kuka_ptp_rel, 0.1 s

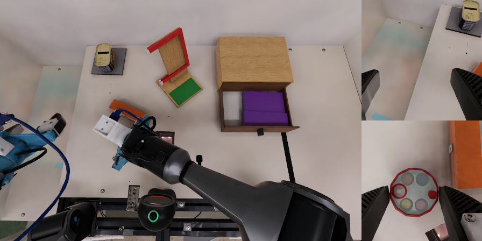R joints 61 114 -83 -1 39 1, 232 142 55, 20 38 -90, 88 -47 0, 64. L joints 16 46 -29 0 27 1, 255 366 157, 73 22 -65, 29 -96 0, 93. Camera 142 -26 585, 28 1 -96, 0 -100 -1

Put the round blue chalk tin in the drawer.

R: PTP_REL {A1 -0.25, A2 -0.68, A3 -0.71, A4 0.06, A5 1.34, A6 -0.18}
R: GRIP(52.4)
L: GRIP(92.9)
